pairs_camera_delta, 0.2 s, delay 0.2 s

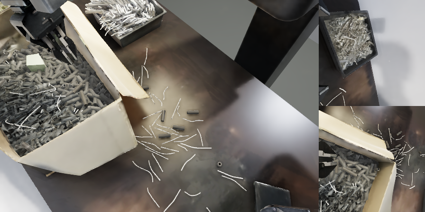R -208 -113 550, 32 62 72, -55 74 -39, 9. L 176 263 402, -73 59 35, -43 -79 43, 107. Camera 620, 0 -46 -89

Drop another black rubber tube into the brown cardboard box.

R: position x=-5 y=+22 z=+41 rotation rx=-1.0 ry=+5.5 rz=+7.2 grip=-9
